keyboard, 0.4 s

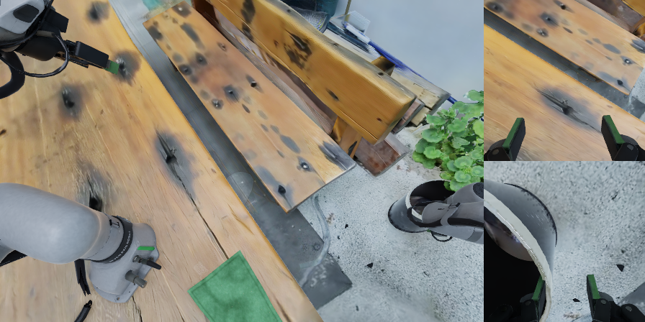R 585 1143 231, -1 100 -6, -34 -6 -94, 52. L -389 326 451, 18 89 41, 91 0 -40, 91. Camera 1404, -17 87 46, 98 19 0

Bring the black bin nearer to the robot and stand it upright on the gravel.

R> a4 f3 s9 x44
